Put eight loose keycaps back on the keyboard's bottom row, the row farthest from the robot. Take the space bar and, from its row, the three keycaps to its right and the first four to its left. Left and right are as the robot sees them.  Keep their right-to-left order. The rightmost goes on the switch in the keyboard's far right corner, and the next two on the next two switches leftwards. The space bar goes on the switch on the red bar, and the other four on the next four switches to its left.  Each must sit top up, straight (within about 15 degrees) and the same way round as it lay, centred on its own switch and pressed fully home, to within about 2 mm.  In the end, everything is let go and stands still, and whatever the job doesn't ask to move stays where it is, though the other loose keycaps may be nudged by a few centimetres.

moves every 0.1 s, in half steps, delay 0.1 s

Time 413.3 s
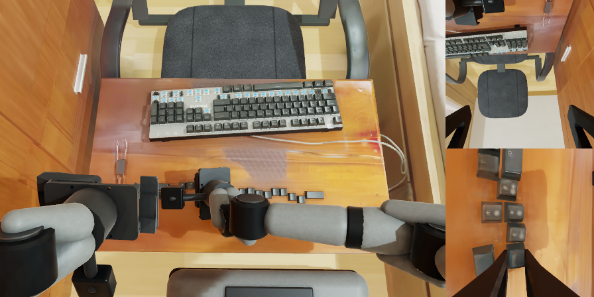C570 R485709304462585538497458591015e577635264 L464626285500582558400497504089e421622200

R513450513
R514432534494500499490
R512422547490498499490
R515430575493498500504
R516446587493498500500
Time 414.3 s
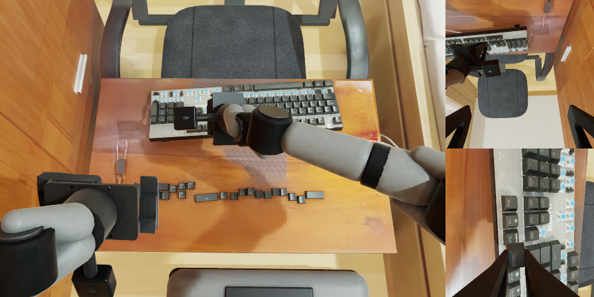C570 R492692337463589527494469595015e574618273 L464626285500582558400497504089e421622200

R510498600491496501500
R503500585494496501500
R497504568494496501500
R484516535494496501500
R479526508496498500490
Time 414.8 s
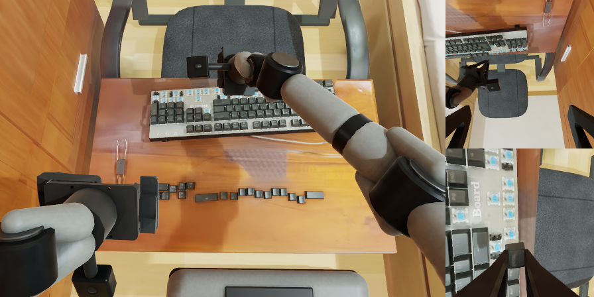C570 R498693361463590524494472596015e557615276 L464626285500582558400497504089e421622200

R474528492e473524498
R482520494497496502504
R493516497
R492508498
R485496498499498503490
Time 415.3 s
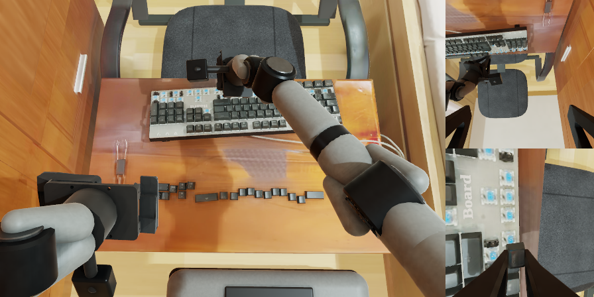C570 R496700362464591522493474596015e550618276 L464626285500582558400497504089e421622200

R486490499
R494490501499500503504
R495492503
R497492502
R495490503501500502490
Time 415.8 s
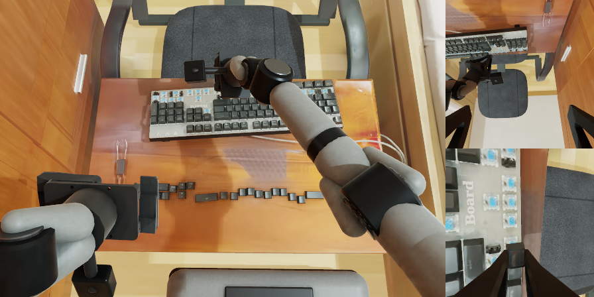C570 R495700361464591521492474596015e550619275 L464626285500582558400497504089e421622200

R497492502
R499492503499500503504
R500492504
R500494504
R500494504
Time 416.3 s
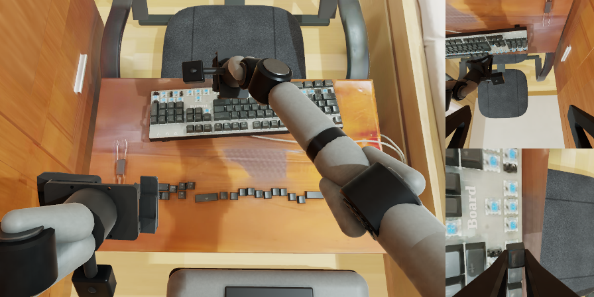C570 R494700361463590521492474596015e549619275 L464626285500582558400497504089e421622200

R498494501500500500490
R498494501
R499494503501500502504
R500494504
R500494504
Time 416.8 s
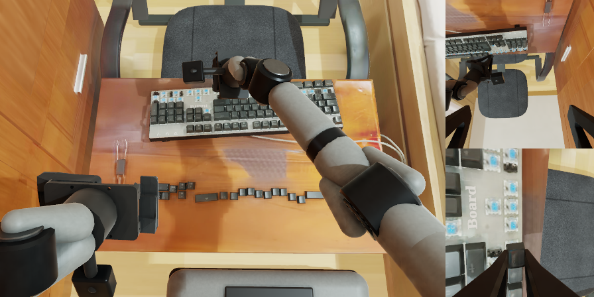C570 R494700361463590521492474596015e550619275 L464626285500582558400497504089e421622200

R502494503
R502494503
R501492506
R504494507500502500490
R503494505
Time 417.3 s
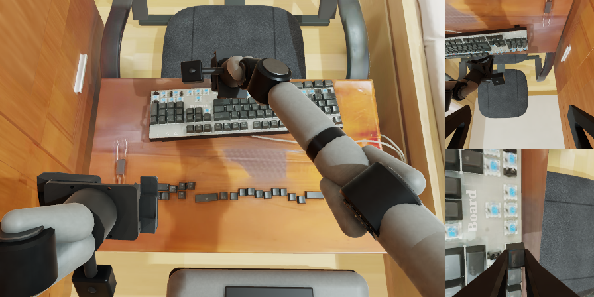C570 R494699361462590522492474596015e549619275 L464626285500582558400497504089e421622200

R501498502498500501504
hold
hold
R496492500
R497490502
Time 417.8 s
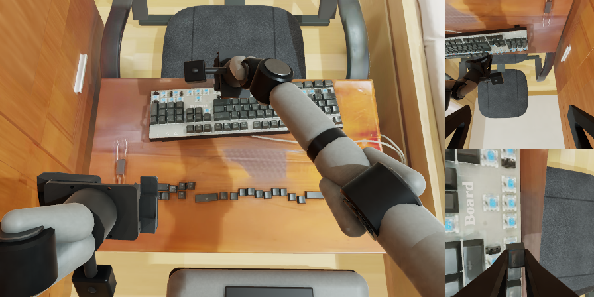C570 R495700361463591521492474596015e550620275 L464626285500582558400497504089e421622200

R498494501
R498494501
R499494503
R499494503
R499498503
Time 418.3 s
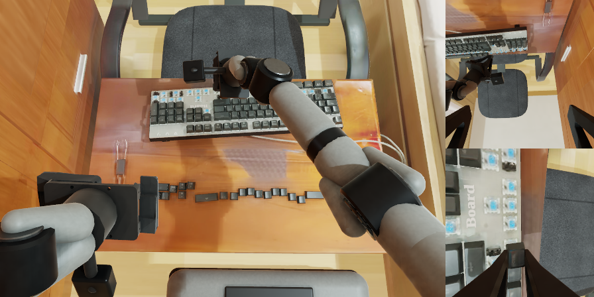C570 R494700361463590521492474596015e550620275 L464626285500582558400497504089e421622200

R498500501
R496502500
R493502500
R493504500
R494506499
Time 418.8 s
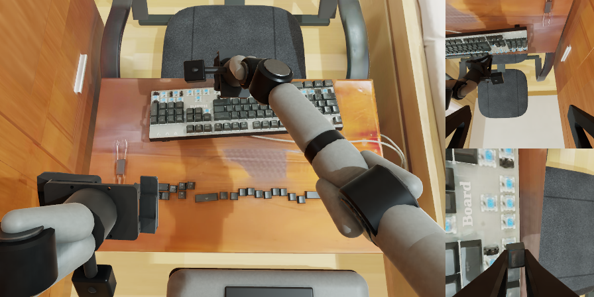C570 R495701362463591521492474596015e549621275 L464626285500582558400497504089e421622200

R496506498
R496504498
hold
hold
hold
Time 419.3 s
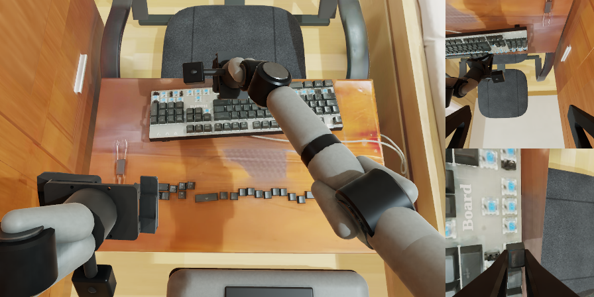C570 R494702361463590521492474596015e549623274 L464626285500582558400497504089e421622200

hold
R501504497
R501508497
R501514494
R500518493
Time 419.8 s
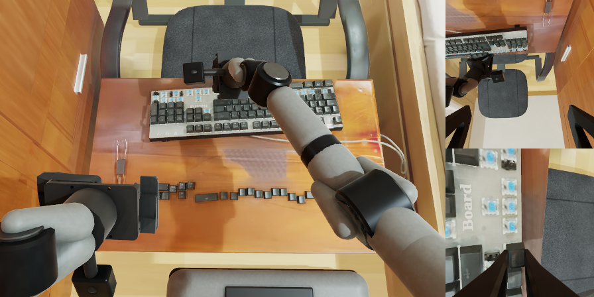C570 R494702361463590521492474596015e549624274 L464626285500582558400497504089e421622200

R502520492
R503526489
R501518494
R501512494
R501512494
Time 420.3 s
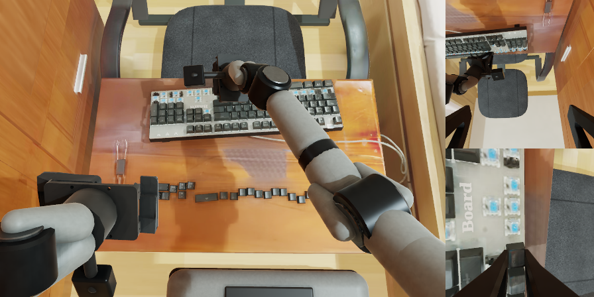C570 R494704361462590521491474596015e548626274 L464626285500582558400497504089e421622200

R500510496
R502510496
R502512496
R502512496
R501512494
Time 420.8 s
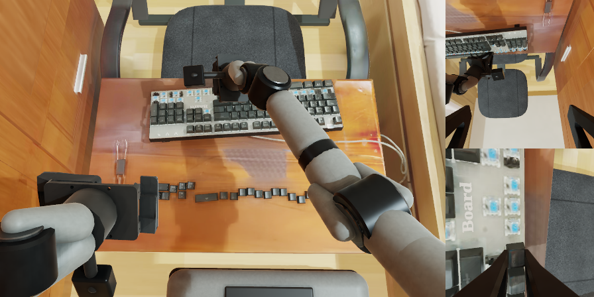C570 R494704361462590521491474596015e548626273 L464626285500582558400497504089e421622200

R501512494
R501510494
R500502500500500500514
R500496504498502501509
R500488504500500500505
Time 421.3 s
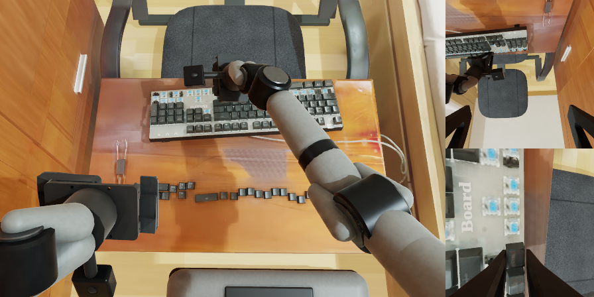C570 R494704361462590521492474596021e549625274 L464626285500582558400497504089e421622200

R497480502
R504458510
R516448514
R536436506e576494505
R550426497503506498500e608514497
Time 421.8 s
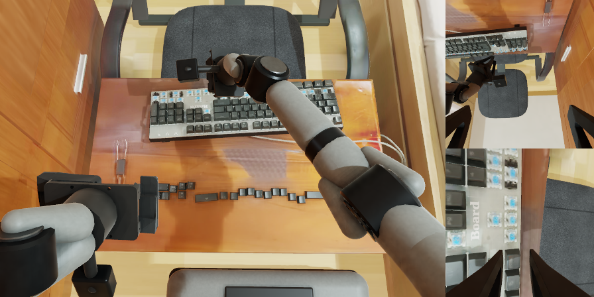C570 R491695361461590520490474596024e552621275 L464626285500582558400497504089e421622200

R554444481
R558466481
R547482488
R526486489
R513490494
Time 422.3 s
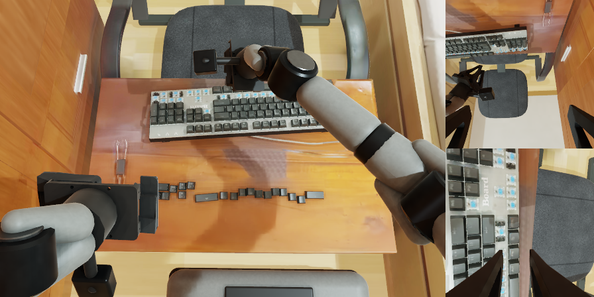C570 R501684357462590522492473596024e571623274 L464626285500582558400497504089e421622200

R503494498
R507500500
R506502499
R506502499
R504502500
hold
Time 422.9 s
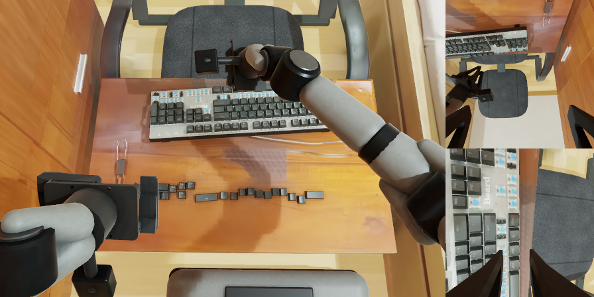C570 R501683357462590522491473596024e572622274 L464626285500582558400497504089e421622200

hold
hold
hold
hold
hold
hold
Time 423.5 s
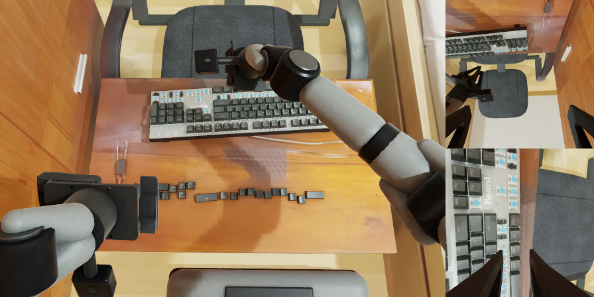C570 R501683356462590522492473596024e572622274 L464626285500582558400497504089e421622200

hold
hold
hold
hold
hold
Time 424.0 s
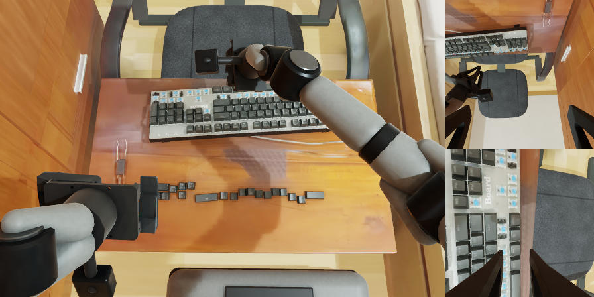C570 R501683356462590522492473596024e573622274 L464626285500582558400497504089e421622200

hold
hold
hold
hold
hold
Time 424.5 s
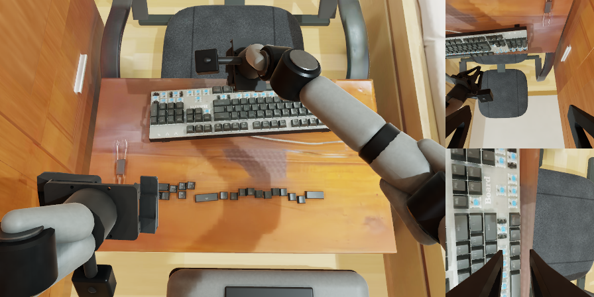C570 R501683356462590522492473596024e573622274 L464626285500582558400497504089e421622200

done
